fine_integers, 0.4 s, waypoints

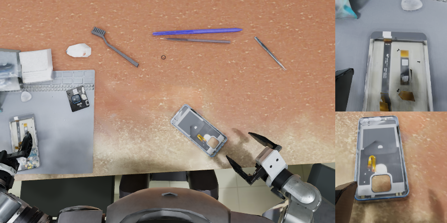R 142 -188 90, 59 61 -53, 71 -70 -1, 81. L 145 425 63, 77 18 -61, 24 -97 2, 81. Camera 139 -4 703, 15 1 -99, 2 -100 -1
14204,-18833,9003,-22699,-9416,-12487,8140,14528,42543,6348,-27127,-3440,-13467,8140

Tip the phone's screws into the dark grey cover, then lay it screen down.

14175,-18879,9010,-22724,-9404,-12467,8140,14419,42715,5097,-27111,-3383,-13483,8140
